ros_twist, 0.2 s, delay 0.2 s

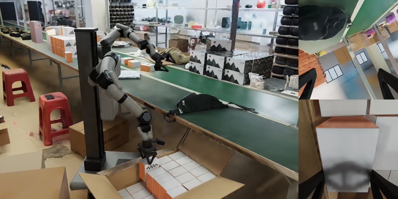R 304 -432 269, -1 -1 -100, 63 -78 0, 62. L 409 45 699, 85 -26 -46, 48 75 45, 88. Camera 455 -1688 1092, -10 93 -34, 99 11 0

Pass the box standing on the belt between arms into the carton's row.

right_twist: {linear: {x: 0.007, y: 0.004, z: -0.054}, angular: {x: 0.00, y: 0.00, z: 0.00}}
right_gripper: {position: 0.021}
left_twist: {linear: {x: 0.000, y: 0.000, z: 0.000}, angular: {x: 0.00, y: 0.00, z: 0.00}}
left_gripper: {position: 0.090}
